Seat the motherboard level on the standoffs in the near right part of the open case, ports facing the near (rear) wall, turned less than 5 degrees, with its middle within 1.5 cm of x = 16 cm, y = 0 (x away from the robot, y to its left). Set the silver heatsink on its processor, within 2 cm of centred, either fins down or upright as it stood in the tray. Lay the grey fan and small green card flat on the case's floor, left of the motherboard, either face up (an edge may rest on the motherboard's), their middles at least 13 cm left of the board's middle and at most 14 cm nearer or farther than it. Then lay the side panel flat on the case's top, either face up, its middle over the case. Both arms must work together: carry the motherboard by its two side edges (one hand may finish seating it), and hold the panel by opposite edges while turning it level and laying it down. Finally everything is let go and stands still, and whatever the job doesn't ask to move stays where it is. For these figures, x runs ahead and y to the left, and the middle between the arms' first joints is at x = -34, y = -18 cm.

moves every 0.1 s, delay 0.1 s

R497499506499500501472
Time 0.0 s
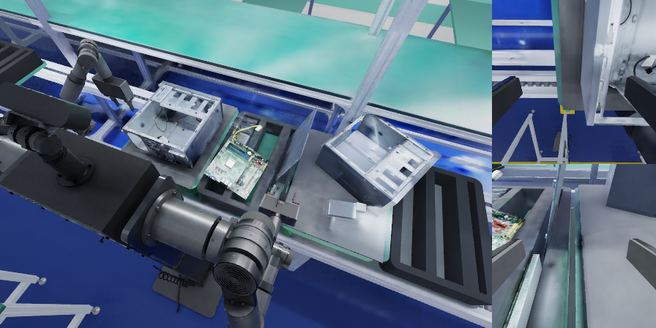C558 R549735363534538586593499464080e502709222 L358704458500600501593501464080e310683429

R492501511497500502472
R487497523496501504491
R483495531494502507500
R480489538495502507500
R478488540494502507500
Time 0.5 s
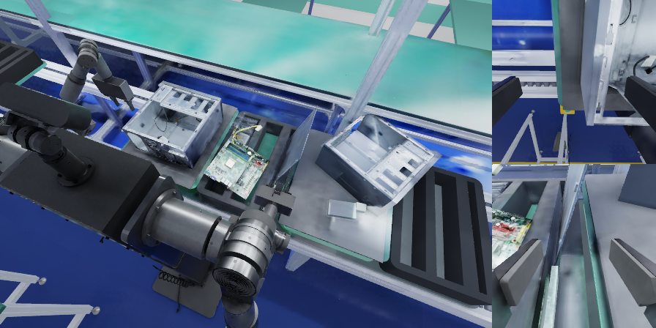C558 R544734373533548581592502462052e495717236 L358704458500600501593501464080e310683429

R475491532494502508500e467516569
R472493525495502508500e468507557
R469501514493502509500
R467504507492502509500
R467507504492502509500
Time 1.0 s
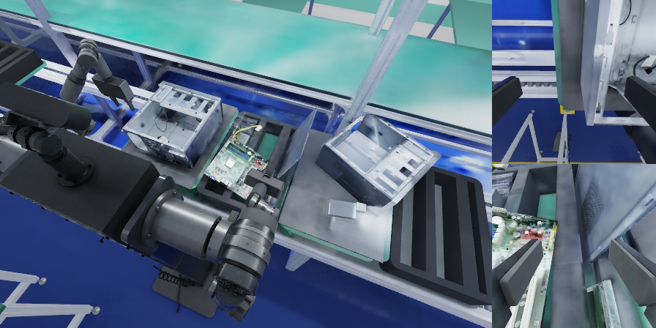C558 R530733384528565571589509456052e480724267 L358704458500600501593501464080e310683429

R466508505492501510500e495501525
R470509507492501509500e506504526
R475508510492501507500
R482506510494501505500
R486503509497500504500e517505515
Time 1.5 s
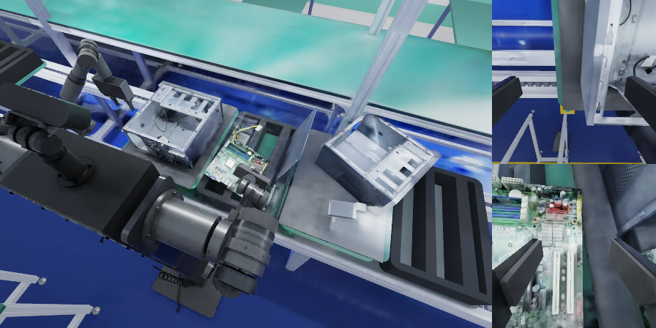C558 R517736387520578560585516450052e477724280 L358704458500600501593501464080e310683429

R492502504e521507505
R501502500
R498503499
R497503499
R497503499
R498504498
R498504498
R499502499
R498502499
R498502499
R499502499
R499502499
R498502499
R498502499
R499502499
R499502499
R499502499
R498507499499499501500 L507499498501506500460
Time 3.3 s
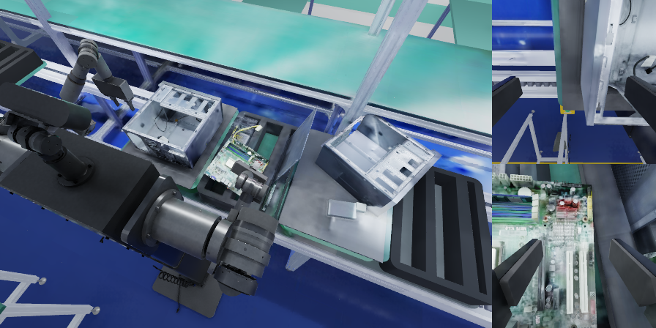C558 R515736388519579559585517450052e481725283 L358704458500600501593501464080e310682430

R497511499499499502500 L514498495501512500460
R497519500498499504500e518505492 L526497490503523499476e496483510
R496526500498498506500e523506490 L537496487504532499500e497477513
R500528500498497504500 L538494487505536500500
R499526500498498504500 L544493485505539499500
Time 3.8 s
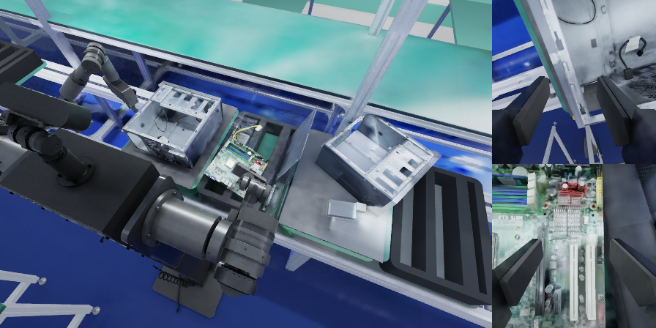C558 R513744389511580558585523452052e486726281 L370703453502600505572502430036e311677433

R499523500499499503500 L547494483505539499500
R500519500 L548494483505539499500e523483510
R499514499e508502495 L547494483505540499500e524483509
R499510500e509502497 L546494484506539500500
R500507500499499500460 L546496482508538501500
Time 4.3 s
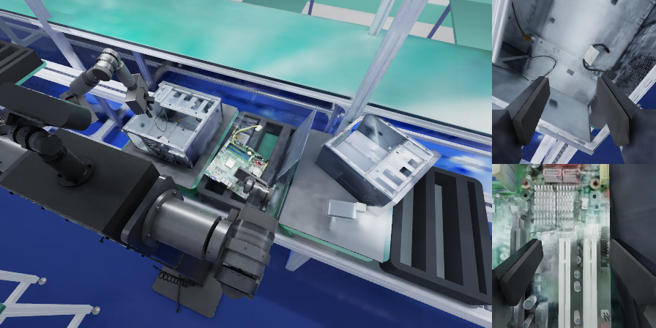C558 R513754390508581558585525453052e488727277 L395700445510599510503510400036e324670437

R499504499499499501460 L545498481510538502500
R500502499500500500468 L544501481512538504500e543503494
R500501499500500500472 L543502481514537505500e545508489
R499501499499500500472 L546504478513537505500
R499501499499500500472 L544504477513537505500
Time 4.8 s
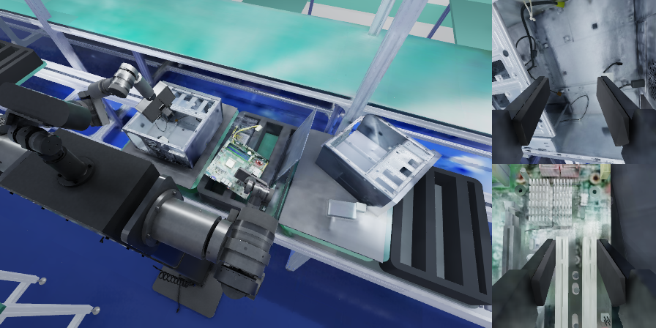C558 R513755390507581558585525454029e490727277 L419700436514596523435526429036e344669435

R499498500 L542502480514537505500e534506487
R499496499 L542503481515537505500e540528473
R499492498 L546507477513535504500
R499488498 L548511473512534504500
R499487495500501499490 L549514474513530503500e537550444
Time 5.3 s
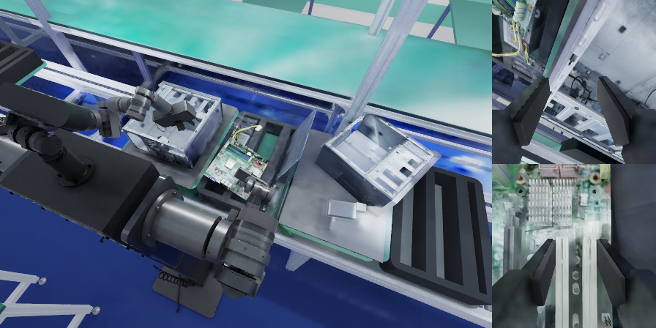C558 R513752389507583556585524453029e490727277 L445702427527589537404528505036e364679422

R498488490500502497490 L551518471513527502500e534551436
R497490485499502497490e500500491 L549524469511525501500
R495492482499502497490e501500489 L545525473510522501500
R498494486499501496490 L533529479506514501500
R497496488499501498490 L524530483502508501500
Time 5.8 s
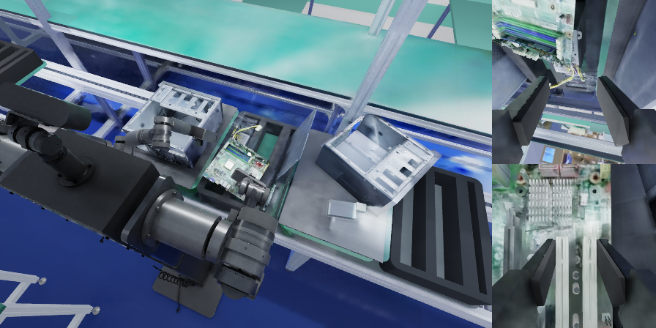C558 R512747383514582555585519450029e489727275 L468711417541581542414519548036e376698397

R498498494 L513523491501504501500
R498500497 L505517495
L502509498
L500503499
hold
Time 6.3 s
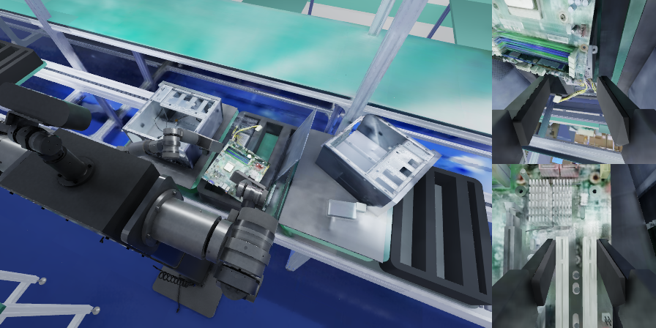C558 R512746380515583554585518450029e488727273 L473720413543581541417518553036e376704389

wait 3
L502505501
L504509503501500499500
L507516505
L510523505501501499500
L509524506502501499500e493509491
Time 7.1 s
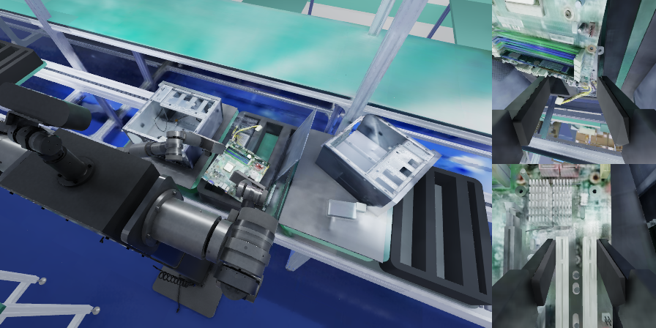C558 R512746380515583554584518449029e488727273 L477724414545579541418518554036e375705388

L507523506e495509489
L506519504
L504514504500500499500
L503509504
L501506502e502503490
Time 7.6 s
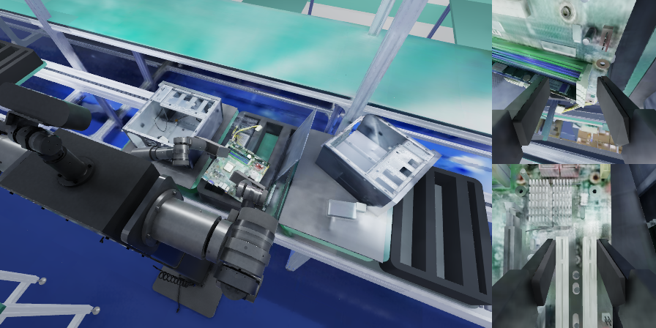C558 R512746380515583554584518449029e488727273 L481734417547578542419519555036e373708385

L500502501500499501464e503503490
L500501499499499500464
L502500499499500499479
L501500499500500499479
L501499498500500500485
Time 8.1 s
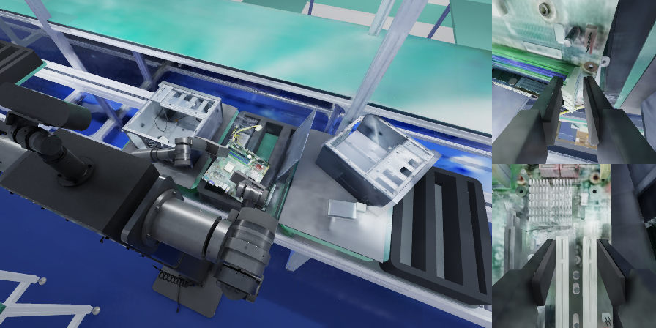C558 R512746380515583554585517449029e488727273 L480735419545578543418518554011e373709383

L500500499500500500489
L501499500500500500489
L500500500500500500489
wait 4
R500493501499500499490 L499494501499500500490
R499486502498500499490 L498488502498500500490
R496470506496499500490 L496477505496499499490
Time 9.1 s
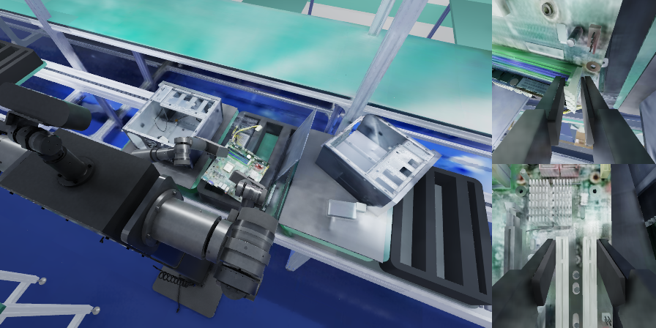C558 R511744380515584552585516449029e489726281 L479734419545579542418518553011e374708384

R495458508495498500490 L494468506494499499490
R493448517496498499490e515491573 L492460510494498499490
R489447520496498500490e519484581 L489456514494497500490
R486444525496497501490 L484454519494498501490
R483443529496497501490 L481451523494497501490
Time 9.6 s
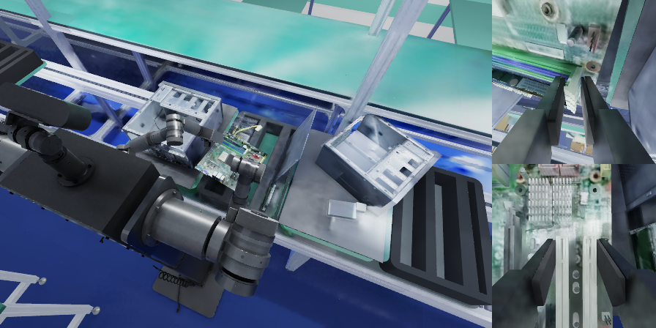C558 R507723384513590542586511450029e492721309 L473717423543584534416523549011e377701391

R478446530497497502490 L477454523494497501490e500468541
R475452528496497503490e502458561 L474458524496497502490e495468542
R466465528497498503490e494465544 L465467527499497504490
R460475528499498502490 L458477525500498506490
R451488524499498503490 L452487523501499508490e474481537
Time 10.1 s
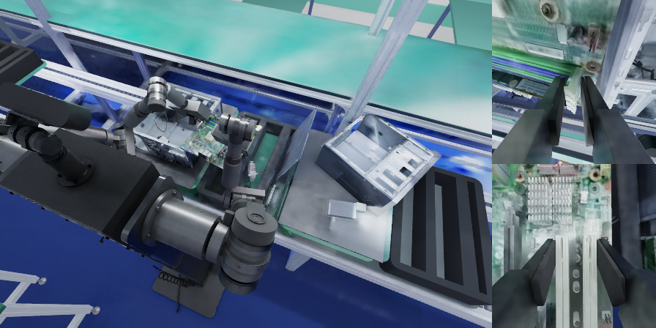C558 R490701398507594534588510455029e490702341 L455697435534590528411521542011e374687410

R447493524499498504490 L448491523503499510490e467479541
R445495523499498505490e488483513 L444492527505499511490
R446495523499498504490e506482519 L447492525503499511491
R452495524498497501490 L448493523502499511491e469483527
R451494524499497502490 L447493523503499511491e465480528
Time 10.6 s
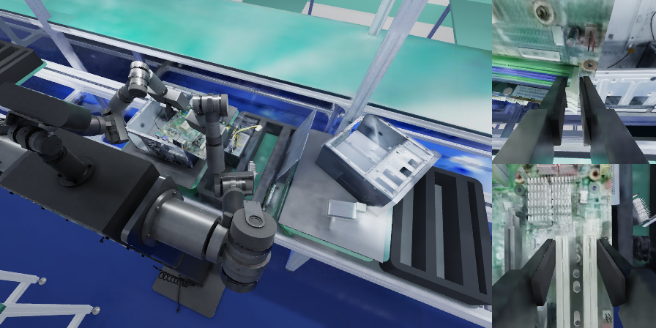C558 R462699410499595531588516456029e483692349 L426694446515594532409500541009e361679424

R452494523499498502490 L448492525504499511492
R456495522499497501490 L452493522503500510492
R470496517 L465495515502499506492
R482496511500498500490 L477497510501499503492e477487513
R491498505 L489499505e484488510
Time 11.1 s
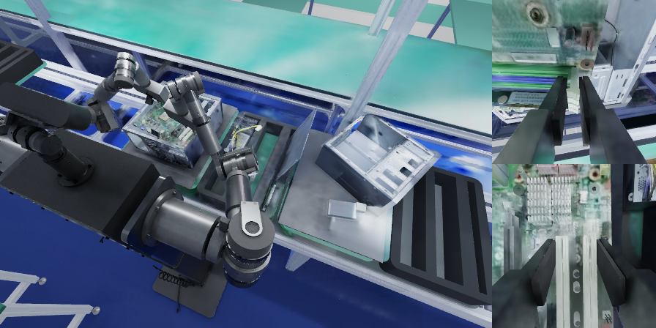C558 R442697419494596529589518458029e487681358 L405691455501594535409486540008e348673432

R499498502 L496498504
R500500501
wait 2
R500500500500499500522
R500499500500499500522
R500499500501499499515
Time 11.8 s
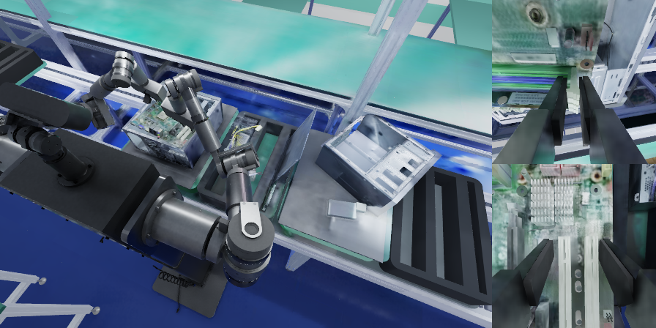C558 R441696421493595530589520458050e488679359 L404691455500593536410485541009e345671434

hold
hold
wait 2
R501499500
R502492497
R504485495
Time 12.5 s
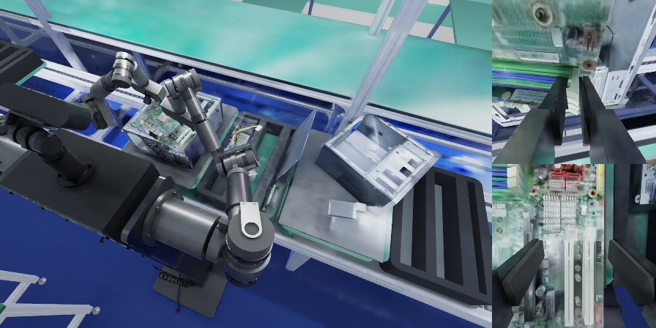C558 R441696420494595531589519459050e488679359 L404691455500594535410485541009e345671434

R512479493501500502500
R519477491502500504500
R530482491503500507500
R537486491503500509500
R531492494502501507500
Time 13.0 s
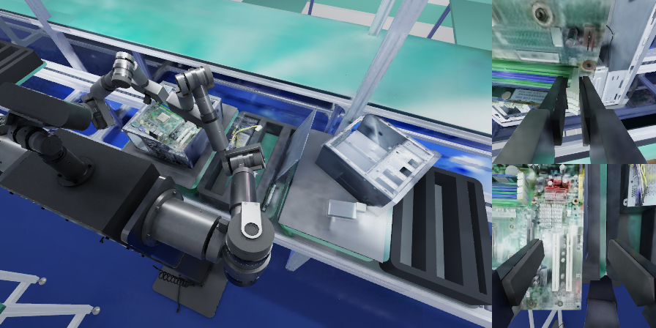C558 R450685416486593534588528461050e493678360 L404691455500594535410485541009e345671434

R522496496502501504500
R511499498e515502500
R503500500e509499501
hold
hold
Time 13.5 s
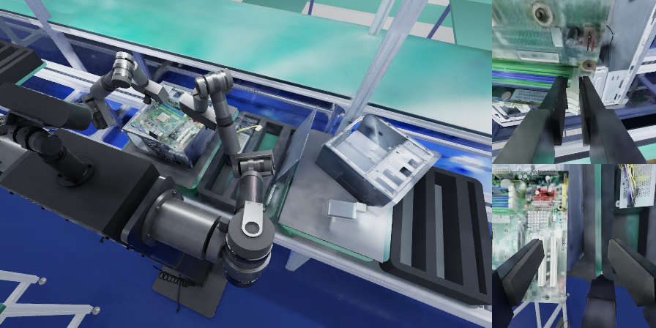C558 R457684414481592536586533460050e501682359 L404691455500594535410485541009e345672434

hold
R500500500500500500486 L496503500498499498492
R500500500500500500486 L492506501496499497492
R501501500 L485512502493498494492
L480516503491496491492e459510502
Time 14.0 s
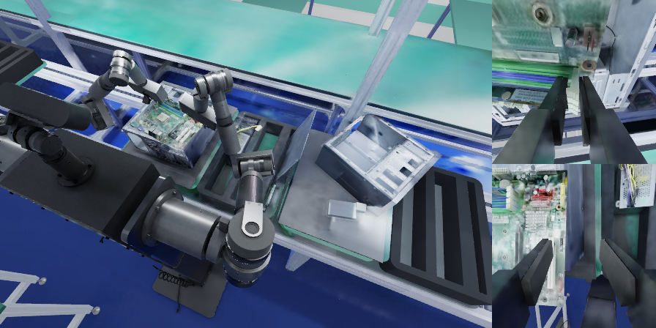C558 R457684414481592536586533460036e502682359 L402693455506595530409493541009e339674434

R505504496 L475520503489496491492e451511501
R509506492499500499500e512503499 L469521505489496493492
R517512487498501497500e518506496 L471524504488495494492
R525516484498501496500 L474528502486496495492
R527518482497501497500 L480531502485496498492
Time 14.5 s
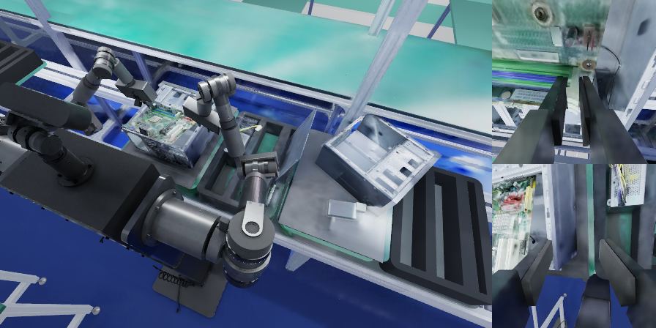C558 R464688409484593534586530459036e507685358 L389705456519598508407515534009e322681432

R527519480497501497500 L484533503485497502492
R527520479497501496500 L492533506487499504492
R528520479497501496500 L499532508488499505492
R528519480497501497500 L505528510491500505492
R528520480497501497500 L509524512495501504492e512492506
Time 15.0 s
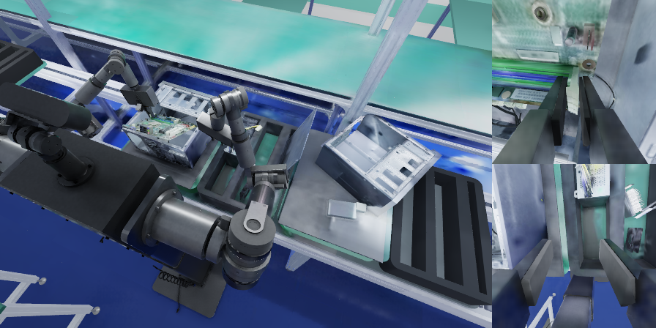C558 R478698398491595529588522457036e517692351 L385722459512598486405516527009e319684430

R528520479497501496500e526512484 L512519512499502503492
R527520479497501496500e528511484 L511515514502502503492
R525523481497501496500 L513511514505502501492
R521526481497501496500 L513510515507503501492
R515530481497501496500 L513508514509503501492
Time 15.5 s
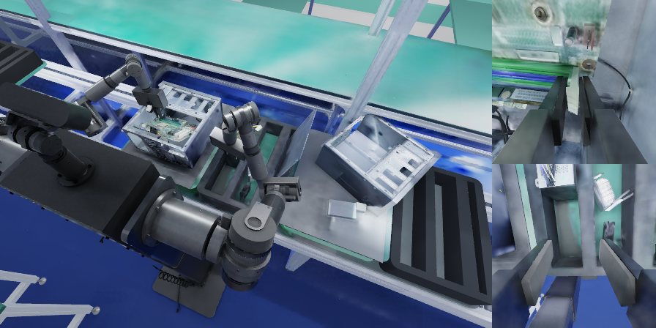C558 R490707389497597525588514455036e527699343 L391729467508599490405511530009e324682431

R511533481497501497500 L512506513511503500492
R510535481496501497500e519514476 L510504508512503500492
R509536482496501496500e520511476 L507504505513502501492
R511535483497501495500 L506504502515503500492
R509535482497501496500 L505504500515503500492
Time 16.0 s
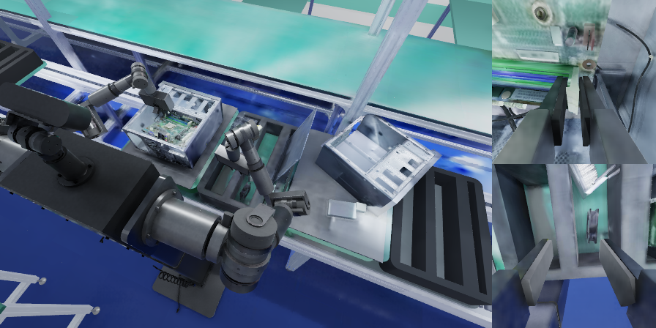C558 R495725380504598519588506453036e535706331 L398731472508599513407503536009e325685430

R508534484497500498500 L504506498515502499492
R506533487497500498500 L503507497515501498492
R505532492e511507480 L502511496512501498492
R503531495e511506480 L502514497511501497492
R505527496 L500516497507500497492
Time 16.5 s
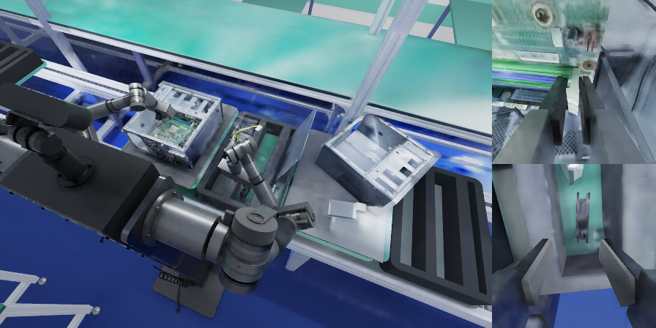C558 R498743375508598517588501452036e540713319 L400735473513590542408496538009e319694423

R503523496 L499520496503500498492e495522481
R502516498 L499519498e500521481
R501509498 L499520496
R501504499 L499520495
L499518497
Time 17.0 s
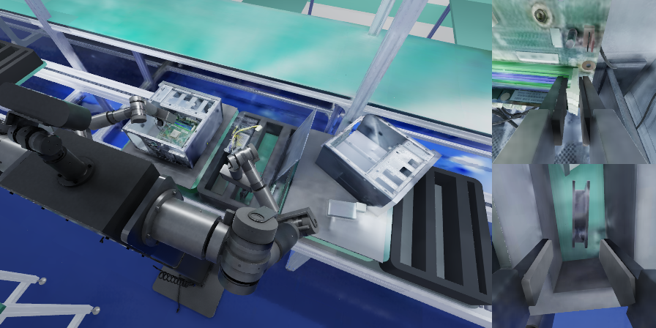C558 R499750374508598516588501452036e542714313 L400743473515588545407496538009e316701416

L499514497
L498511496e503511488
L499508497e504512488
L500507496
L500504497
